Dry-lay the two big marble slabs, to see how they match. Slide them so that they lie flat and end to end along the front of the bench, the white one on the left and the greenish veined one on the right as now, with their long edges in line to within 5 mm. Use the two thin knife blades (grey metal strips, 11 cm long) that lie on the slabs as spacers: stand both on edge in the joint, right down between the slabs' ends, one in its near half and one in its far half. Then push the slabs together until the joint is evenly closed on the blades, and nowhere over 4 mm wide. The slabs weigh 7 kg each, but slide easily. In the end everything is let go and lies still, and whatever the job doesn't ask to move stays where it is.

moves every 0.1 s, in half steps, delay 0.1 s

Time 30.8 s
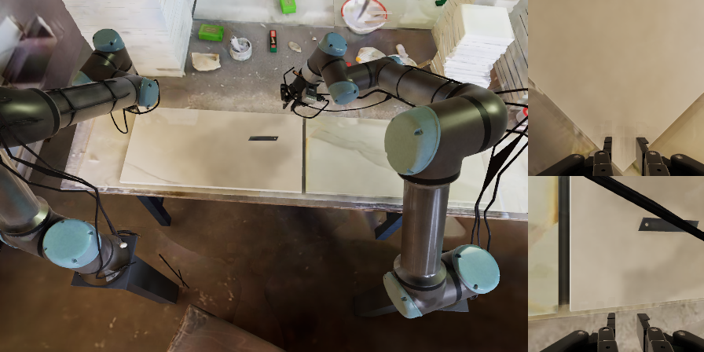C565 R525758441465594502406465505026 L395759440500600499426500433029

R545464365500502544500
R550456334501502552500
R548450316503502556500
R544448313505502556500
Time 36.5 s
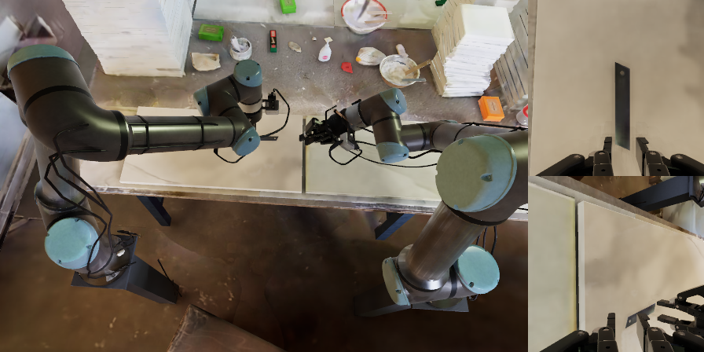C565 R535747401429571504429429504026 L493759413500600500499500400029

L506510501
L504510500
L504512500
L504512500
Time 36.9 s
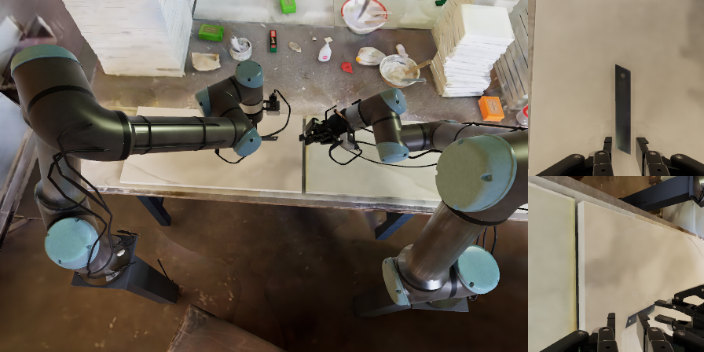C565 R535747401429571504429429504026 L494760414501600500499500400029

L502510500
L500510500
L500510500
L500510498
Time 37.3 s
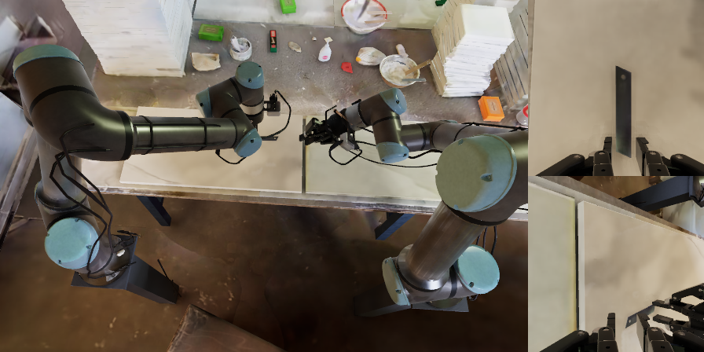C565 R535747401429571504429429504026 L494761414501600500499500400029

L500512498
L498512498
L498510498
L498510498
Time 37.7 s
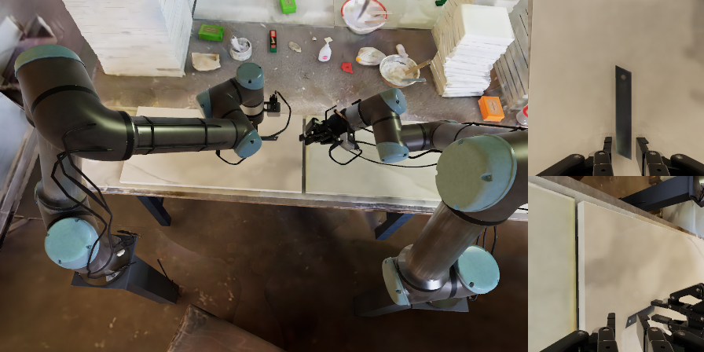C565 R535747401429571504429429504026 L494762414501600500499500400029

L498510500
L500510500
L500510500
L500508500
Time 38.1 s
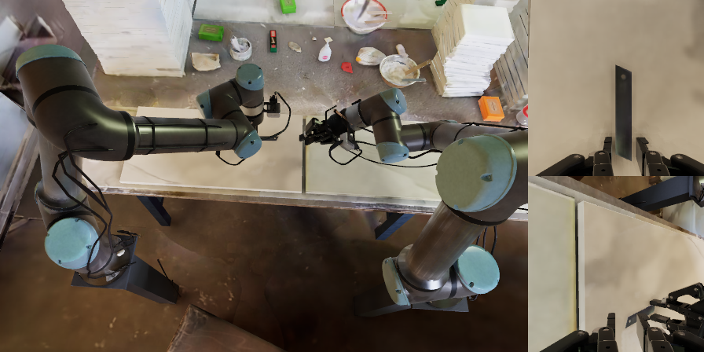C565 R535747401429571504429429504026 L494763414501600500499500400029

L498506498
L498504498
L498504498
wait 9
L498500498
L498496498
L498496498498498500471
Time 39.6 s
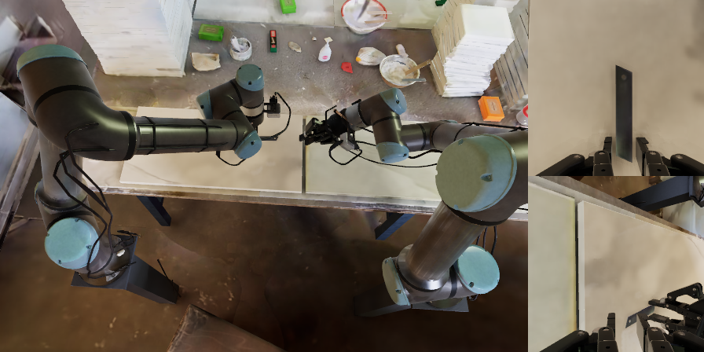C565 R535747401429571504429429504026 L494763414501600500499500400029

L498496498498498500472
L500498500500498500471
hold
L500498502500500500482
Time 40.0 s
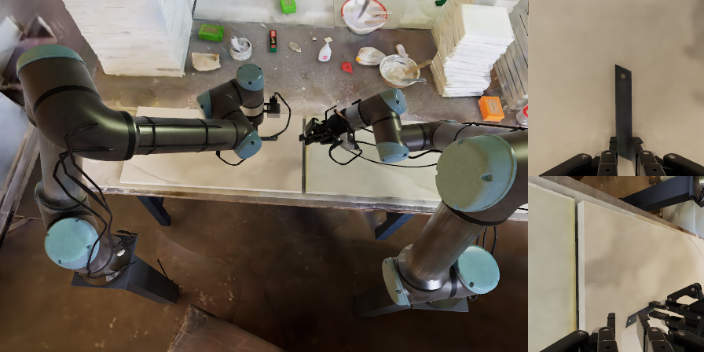C565 R535747401429571504429429504026 L494763413500600500500500400017

L500498502500500500484
L500498502500500500484
L500498500500500500484
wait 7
L500498500
L500490500
L500480500
L500472502
L500464502
L500462502
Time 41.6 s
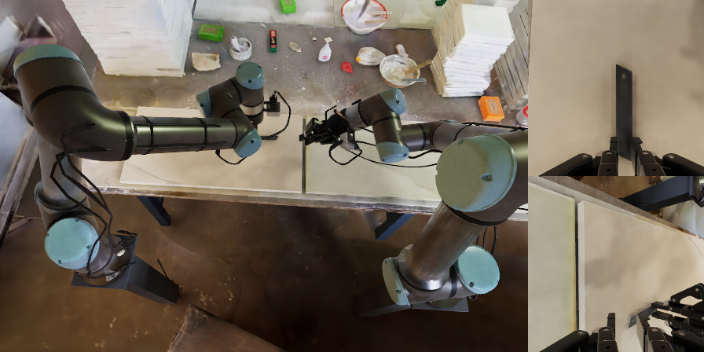C565 R535747401429571504429429504026 L494761413500600500500500400017

L500460502
L500468502
L500478502
L500486502
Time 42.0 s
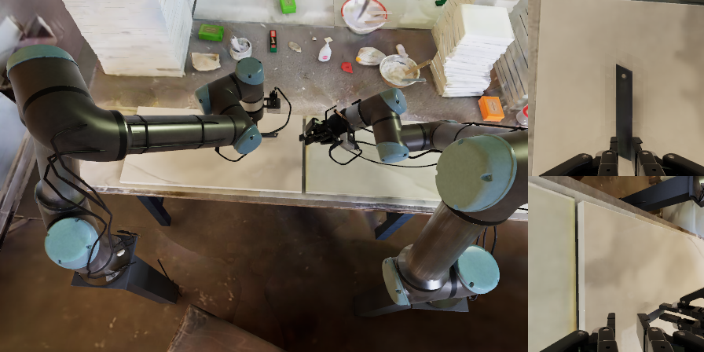C565 R535747401429571504429429504026 L494757413500600500500500400017

L502494502
L502496502
hold
hold
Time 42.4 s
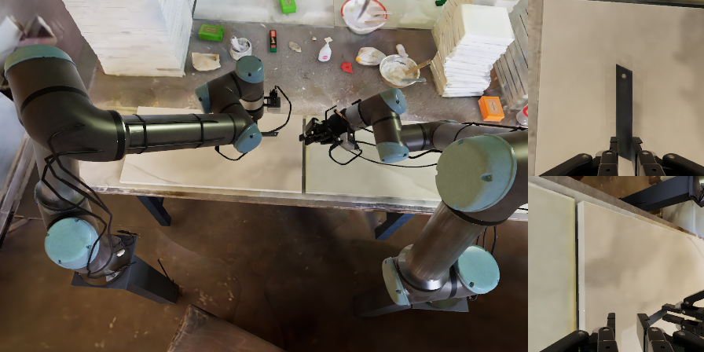C565 R535747401429571504429429504026 L494755413500600500500500400017

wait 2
L502502502500502500490
L508504501500508496490
L518506502499514492490
L530510501501524486490
L542514502500534482490
L554516501502546478490
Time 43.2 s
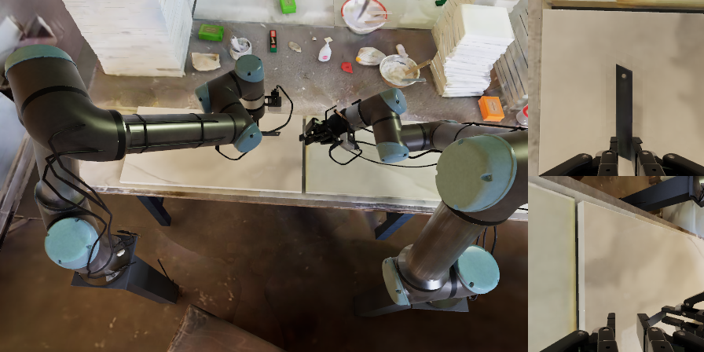C565 R535747401429571504429429504026 L497755414505600500493500400017

L564516502505556471490
L572514501507564467490
L578512500510570463490
L582508500514576460490
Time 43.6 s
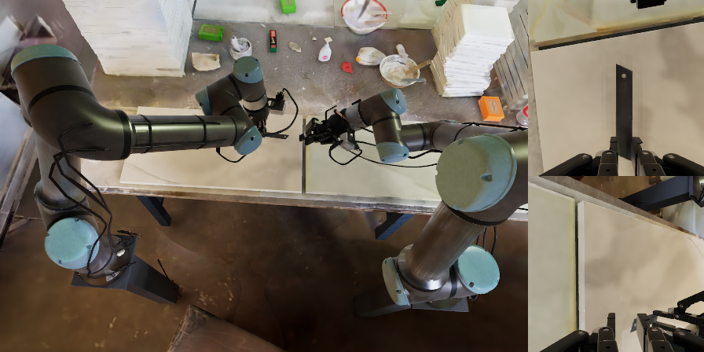C565 R535747401429571504429429504026 L504756414515599500473504404017

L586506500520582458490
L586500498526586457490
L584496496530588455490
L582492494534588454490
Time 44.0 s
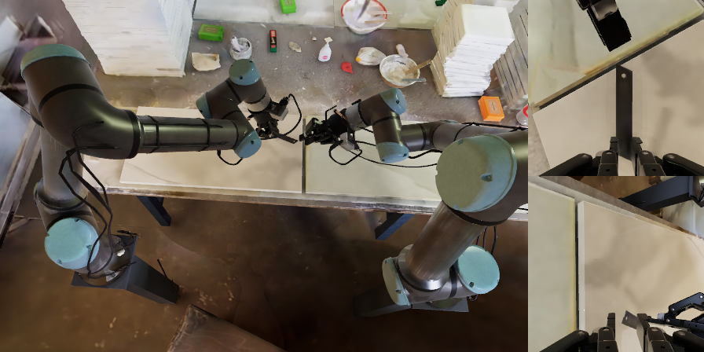C565 R535747401429571504429429504026 L515756414532595499445518418017

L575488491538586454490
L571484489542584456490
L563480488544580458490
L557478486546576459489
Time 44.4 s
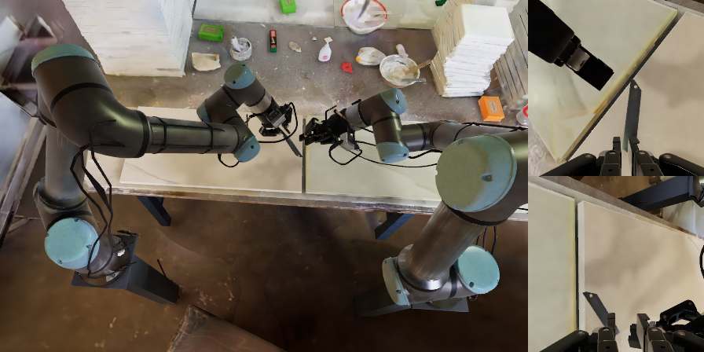C565 R535747401429571504429429504026 L524754414549587498426541447009

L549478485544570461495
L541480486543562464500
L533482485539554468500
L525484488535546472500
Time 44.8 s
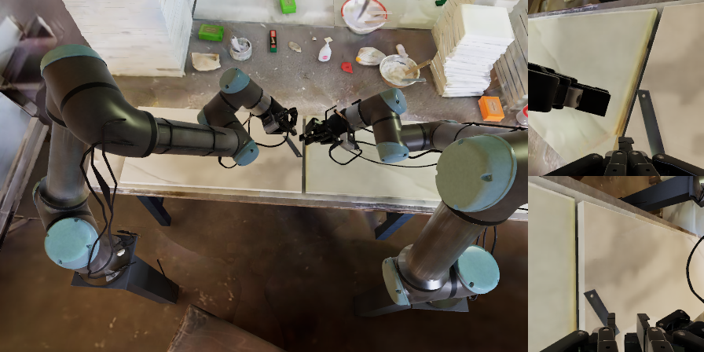C565 R535747401429571504429429504026 L531751412563578497423561480000

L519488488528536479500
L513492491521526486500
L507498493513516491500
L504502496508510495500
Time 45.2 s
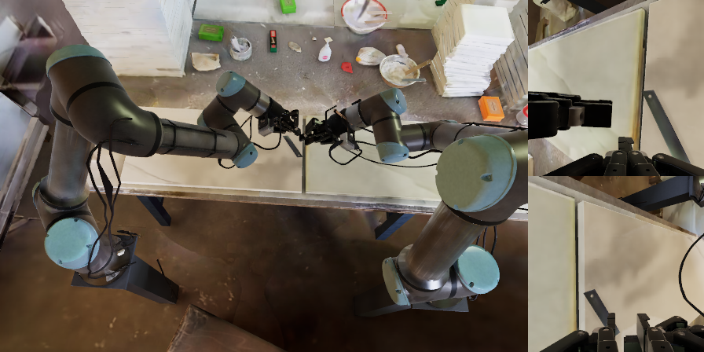C565 R535747401429571504429429504026 L534748411569572496428570500000

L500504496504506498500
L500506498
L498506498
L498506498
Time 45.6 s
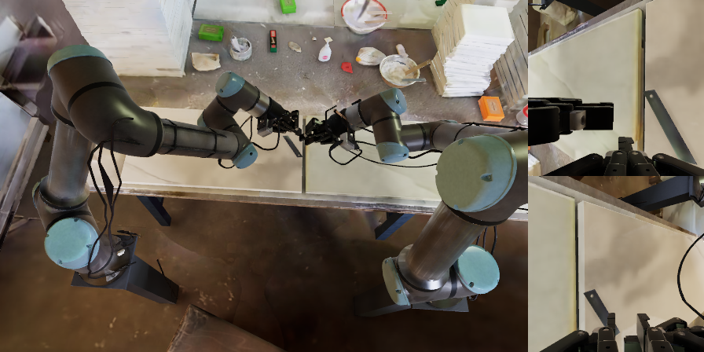C565 R535747401429571504429429504026 L534748410571571495429571505000

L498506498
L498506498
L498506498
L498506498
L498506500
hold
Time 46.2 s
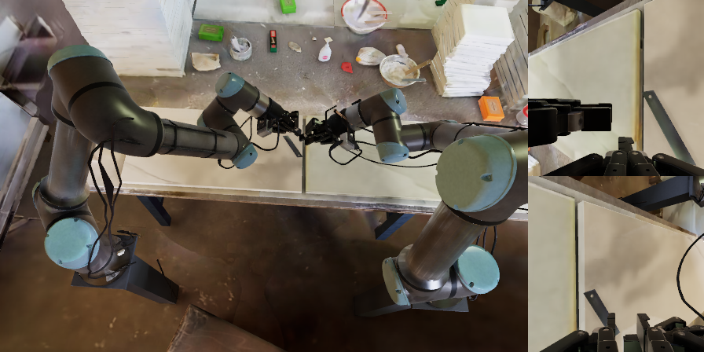C565 R535747401429571504429429504026 L534748410570571495429571505000

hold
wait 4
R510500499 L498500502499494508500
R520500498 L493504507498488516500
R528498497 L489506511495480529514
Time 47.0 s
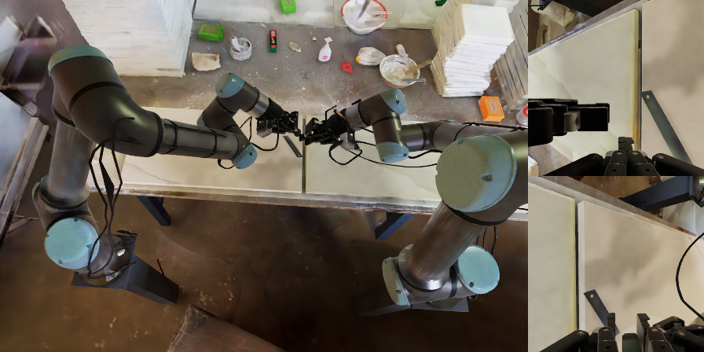C565 R535747401429571504429429504026 L534749410570572495429570504000

R534498497 L485506512494474537506
R536498498 L481508514490470543510
R538498498 L479508516490468545510
R540498498 L477508516491468547505
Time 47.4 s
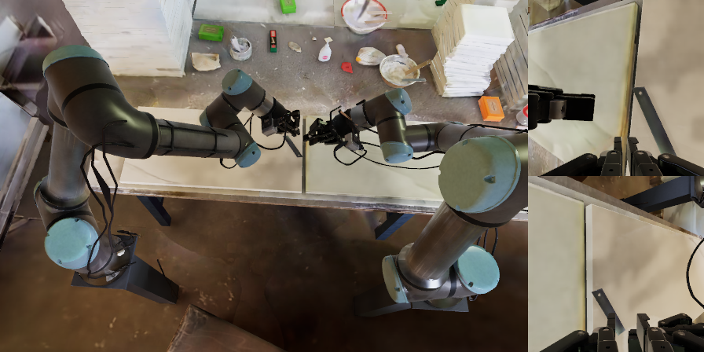C565 R540747401430571504429429504026 L532751412557582500418557493009

R538498498 L477508516491468547505
R530500497 L481504512494476537506
R528500497 L483504510493476535508
R526500497 L485504510493478533505
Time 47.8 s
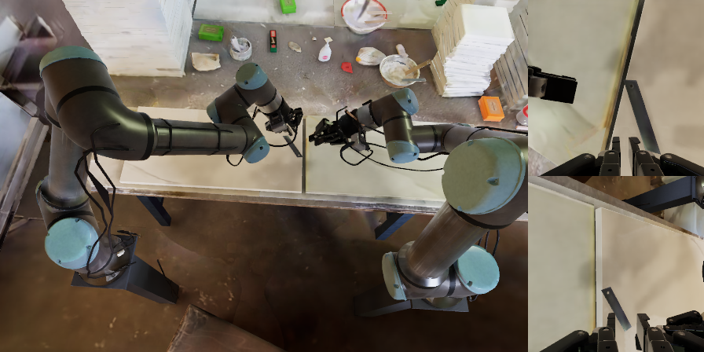C565 R543746401430571504429429504026 L529753414543590502411542481013

R524500500 L487502509495480531500
R524498500 L487502509495480531507
R524498500 L487506509495480529505
R522498498 L487508507495482529500
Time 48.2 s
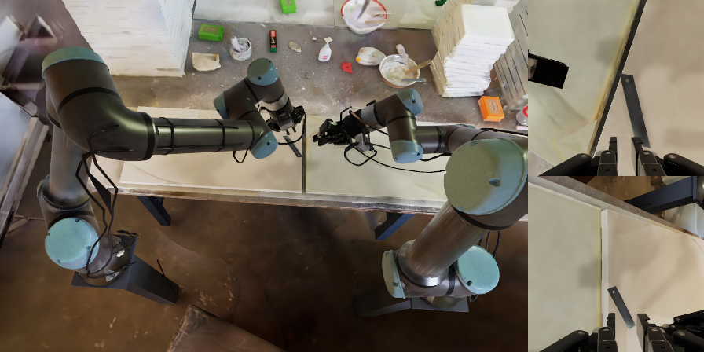C565 R547747400430571504429429504026 L527753416529596503408528471018

R520498498 L489506507494484525500
R518500498 L490506505494484523506
R516500498 L490504505496486520500
R516500498 L492504505496486518500
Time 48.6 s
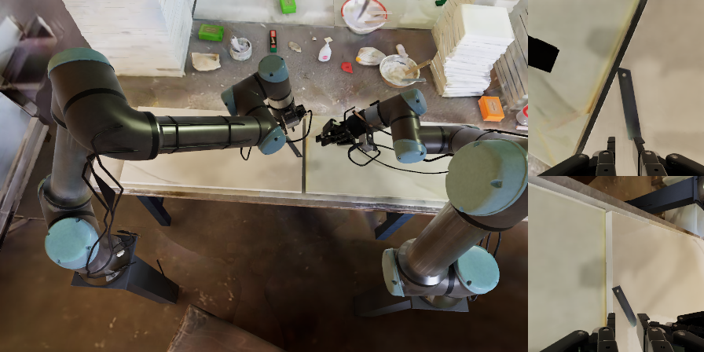C565 R549746400430571504429429504026 L525754417520598502408519465022

R514500499 L492504505496488518500
R514498501 L494504505498490516500
R512498501 L494504503497490514500
R510498501 L496502502497492512500
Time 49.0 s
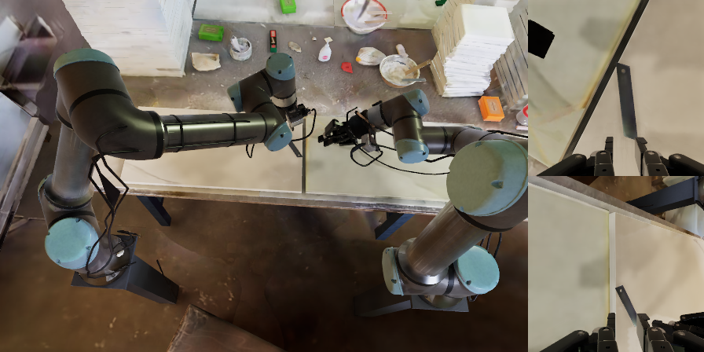C565 R551747400430571504429429504026 L524755417511599501409511460026

R508498499 L496502502499494510500
R508500499 L496502502499494510500
R508500499 L498502502499496508500
R508500499 L498502500499496508500
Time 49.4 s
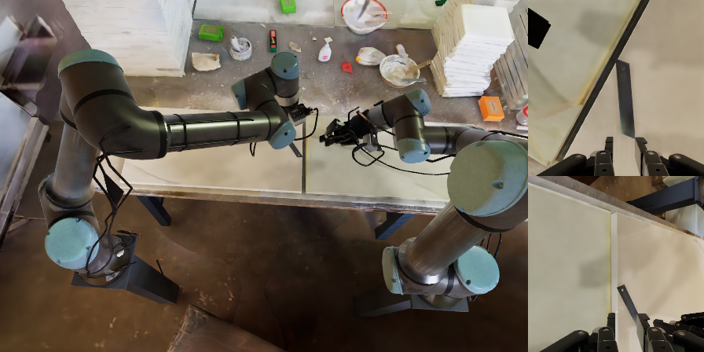C565 R552746400430571504429429504026 L524755418507600501410507457026

R508500499 L498502500499496508500
R508498499 L498502500499496508500
R508498499 L498502500499494508500
R510498499 L498500502499494508500
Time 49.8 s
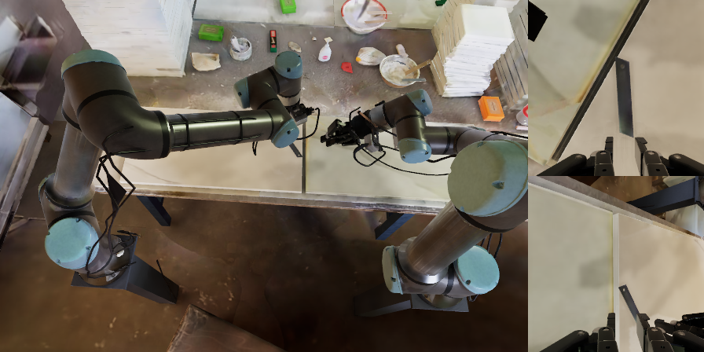C565 R553747400430571504429429504026 L523756418504600500411503455026

R510498499 L498500502499494508500
R508500499 L498500500499496506500
R506500499
hold
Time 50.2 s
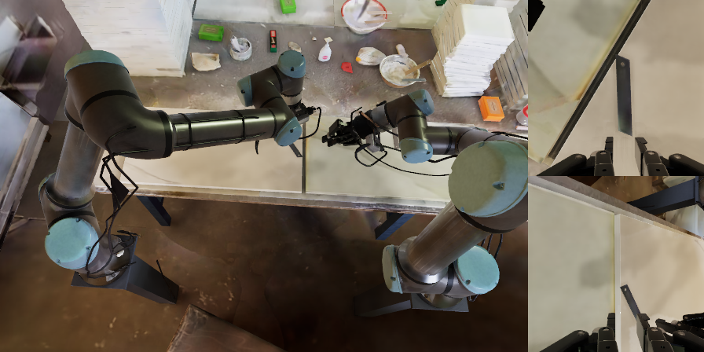C565 R554746400430571504429429504026 L523756418501600500412500453026

hold
hold
hold
hold
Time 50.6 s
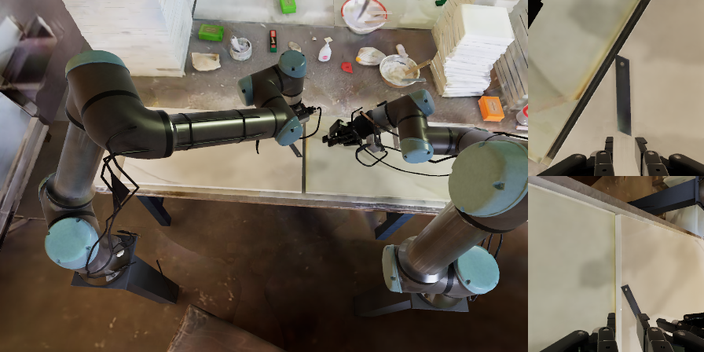C565 R554746400429571504429429504026 L523756418500600499412500453026

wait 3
L502506496
L503510492500498500500
L503512490
L503516488
L503518486500496500500
L503518486
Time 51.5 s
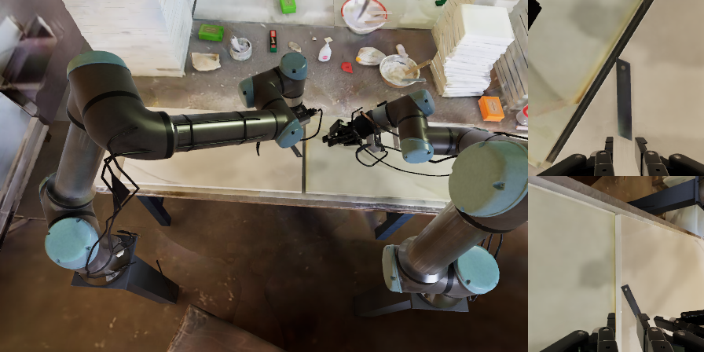C565 R554746400429571504429429504026 L523757417500600500412500452026

L503514490
L503514490
L501514490
L501514490500498500500
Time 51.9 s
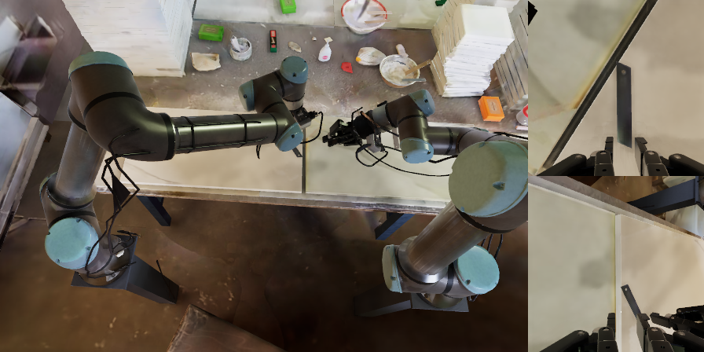C565 R554746400429571504429429504026 L524759415500600500413500451026

L501514492
L501510494
L499510494
L500510496
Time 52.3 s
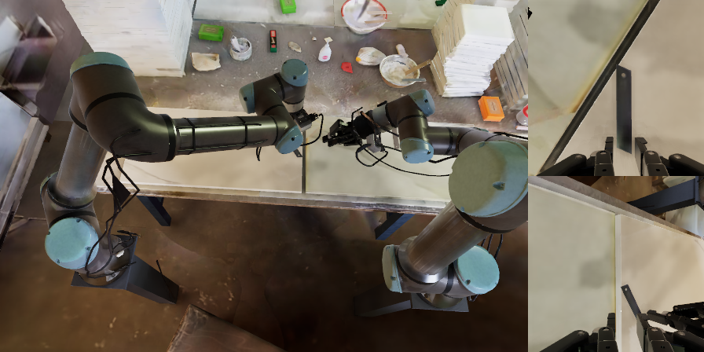C565 R554746400429571504429429504026 L524760415500600500413500451026

L500512496
L500512498
L498510498
L498510498
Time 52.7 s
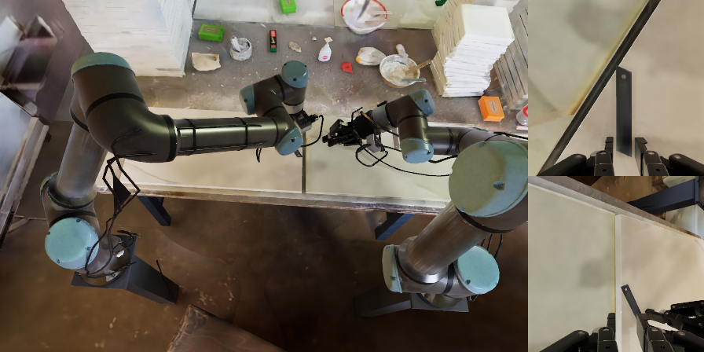C565 R554746400429571504429429504026 L524761414500600500413500451026

L498510500
L498510500
L498510500
L498510500
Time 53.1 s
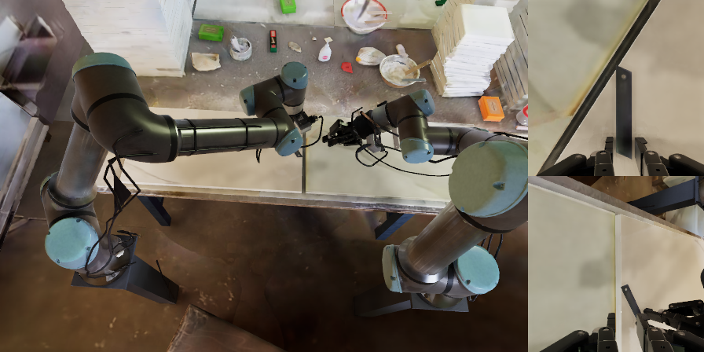C565 R554746400429571504429429504026 L524762414500600500413500451026

L498508500
L498508500
L498508500
L498508500
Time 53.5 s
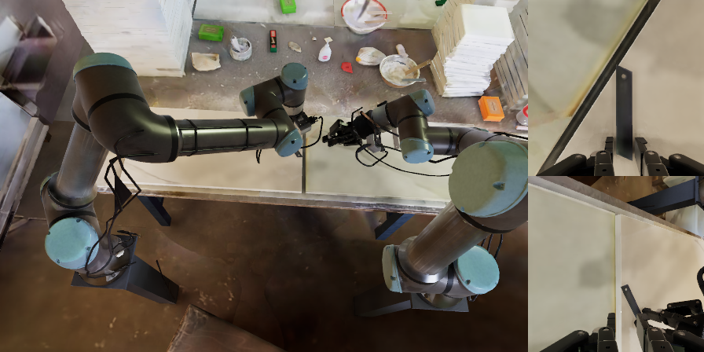C565 R554746400429571504429429504026 L524763414500600500413500451026

L498508500
L498508500
L498506500
L498506498
L498506498
L498506498
L496506498
L496506498
L496506498
L496506498
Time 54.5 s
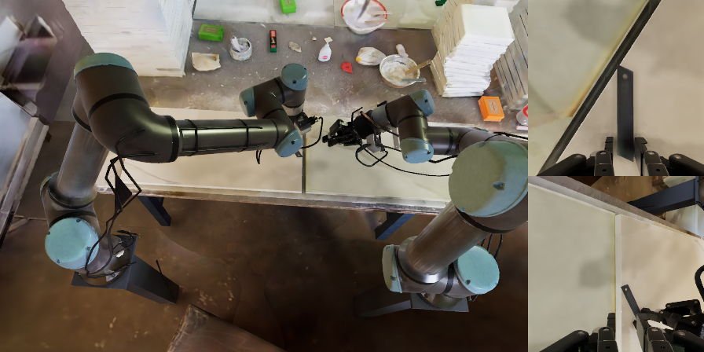C565 R554746400429571504429429504026 L525763414501600500413501451026

L496506498
L496506498
L496506498
L496506498
L496502498
L496498498
L496498498500498502474
L496498498500498502474
L496498498500498502475
hold
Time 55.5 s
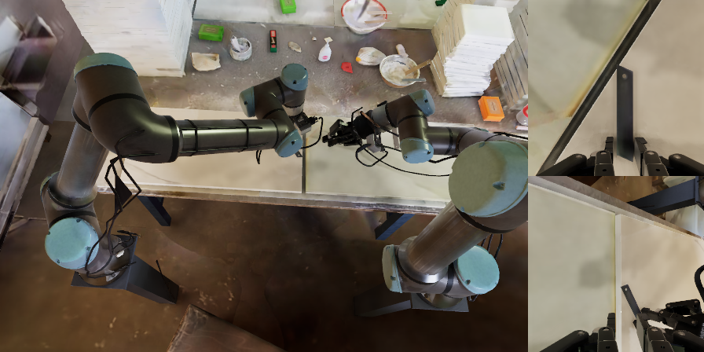C565 R554746400429571504429429504026 L524763414500600500413500450021

L500498500500500500484
L500498500500500500484
L500498500500500500484
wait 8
L500490500
L500484500
L500476500
L500472500
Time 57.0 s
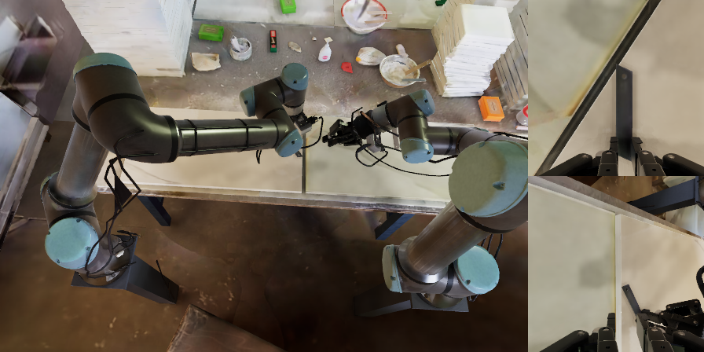C565 R554746400429571504429429504026 L524762414500600500413500450017

L500470500
L500470500
L500476500
L500484500
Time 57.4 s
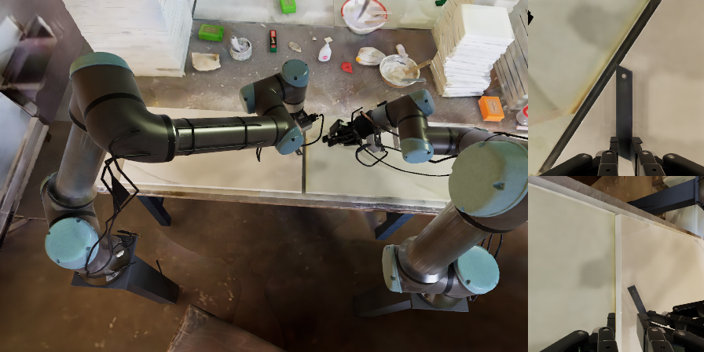C565 R554746400429571504429429504026 L524759414500600500413500450017

L500490500
L500494500
hold
hold
